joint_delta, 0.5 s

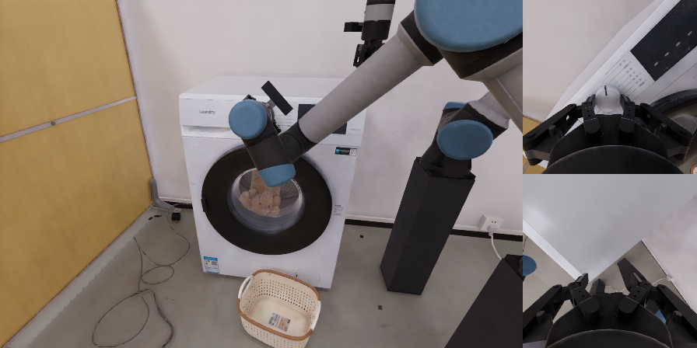R joints -204 -118 117 -88 -90 17, 320 -248 902, -2 0 -100, -66 -75 1, 85. L joints -203 -44 90 -195 -153 74, 629 -118 806, 0 -97 -24, -70 17 -69, 50. Camera 528 641 1018, 13 -87 -48, -99 -15 0

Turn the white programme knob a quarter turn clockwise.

L500498504498500498520
